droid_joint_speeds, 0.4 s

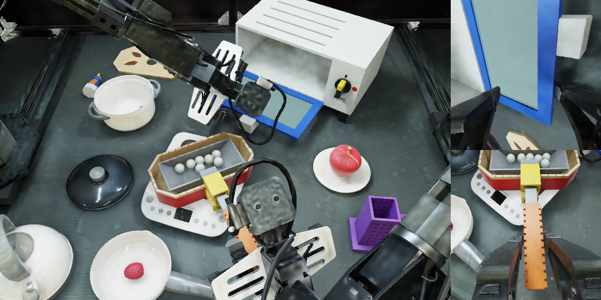R joints 42 41 -17 -52 89 120, -190 -10 83, 74 35 -58, 43 -90 0, 21. L joints 5 23 18 53 36 -2, 147 6 35, 49 -33 -80, -67 44 -59, 61. Camera -425 2 559, 63 2 -77, 1 -100 -2

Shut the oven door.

[-0.03, -0.01, 0.02, -0.01, -0.02, -0.01, 1.00, -0.03, -0.15, -0.01, -0.04, 0.14, 0.08, 0.02]
